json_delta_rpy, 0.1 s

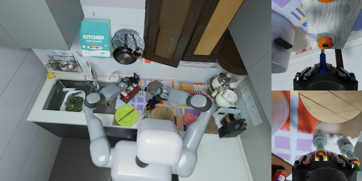R 486 -35 110, -7 40 -91, -98 -18 0, 32. L 783 66 161, 66 -46 -59, 57 82 -1, 17. Camera -89 42 1349, 52 3 -85, 9 -100 2

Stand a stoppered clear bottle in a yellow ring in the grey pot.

{"right": {"position": {"x": 1.7, "y": -1.4, "z": 10.8}, "rotation": {"roll": -0.1, "pitch": 0.0, "yaw": -0.5}, "grip": 0.23}, "left": {"position": {"x": -0.1, "y": 0.1, "z": -0.3}, "rotation": {"roll": 0.4, "pitch": 0.0, "yaw": 0.1}, "grip": 0.41}}
